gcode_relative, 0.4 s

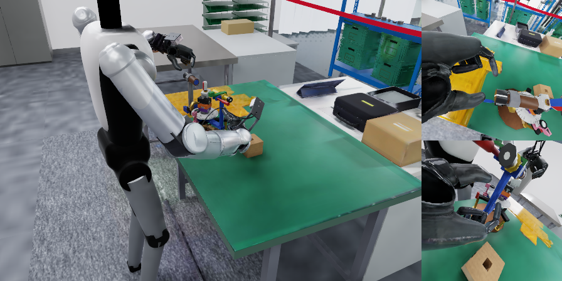R 429 -118 183, -25 92 30, 66 39 -64, 45, tips 78 128 72, 41 140 146, 26 100 68, 2 107 72, -20 113 68. L 393 214 277, -1 -69 -73, -93 27 -24, 42, tips 54 -121 97, 5 -138 150, -8 -97 68, -29 -99 69, -49 -97 67. Camera -161 -1176 768, 38 77 -51, 90 -44 0

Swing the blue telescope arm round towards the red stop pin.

T1 G91 G1 X-3.0 Y10.3 Z3.3 A0.1 B0.1 C-0.1 S50.3
T2 G91 G1 X2.0 Y15.8 Z-14.6 A-1.1 B2.4 C2.5 S45.2
